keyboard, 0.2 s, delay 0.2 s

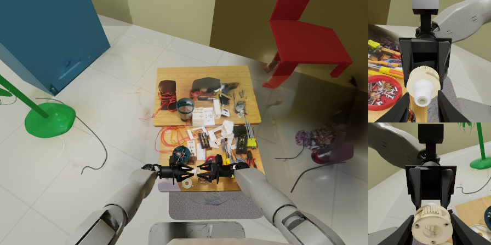R 68 894 242, -100 0 -1, -1 35 94, 40. L 30 897 240, 100 0 1, 1 -35 -94, 31. Base. Camera 1059, -1 86 50, 100 1 0

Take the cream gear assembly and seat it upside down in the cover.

R> x6 L> w1 x20
